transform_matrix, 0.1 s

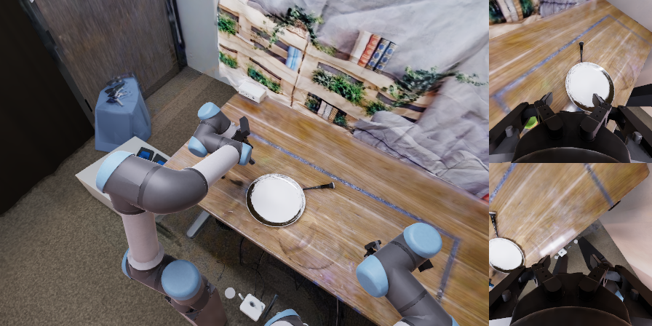R 323 -239 306, -2 3 -100, -66 -75 -1, 85. L 554 342 181, 23 -55 -81, -76 -62 20, 85. Camera -93 -58 1262, 46 31 -83, 56 -83 0
right matrix: 0.754 -0.657 -0.019 0.323 -0.657 -0.754 0.027 -0.239 -0.032 -0.008 -0.999 0.306; gripper: 0.085
left matrix: 0.610 -0.759 0.228 0.554 -0.565 -0.618 -0.546 0.342 0.555 0.204 -0.806 0.181; gripper: 0.085

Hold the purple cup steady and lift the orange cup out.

right matrix: 0.753 -0.657 -0.020 0.323 -0.657 -0.754 0.027 -0.239 -0.033 -0.008 -0.999 0.306
left matrix: 0.470 -0.789 0.396 0.579 -0.489 -0.606 -0.627 0.432 0.735 0.101 -0.671 0.117
